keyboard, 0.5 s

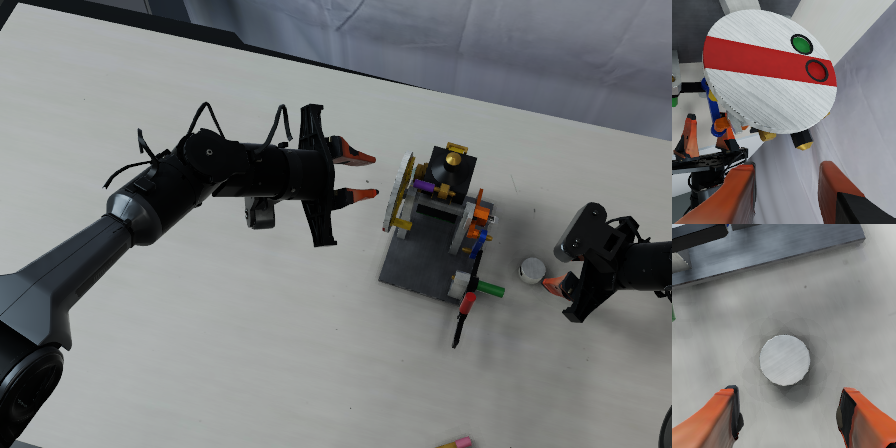R 314 836 323, -40 87 30, 59 -1 81, 54. L 33 689 386, 78 56 28, -10 -34 94, 33. Camera 895, 0 91 42, 100 0 0

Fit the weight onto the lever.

-
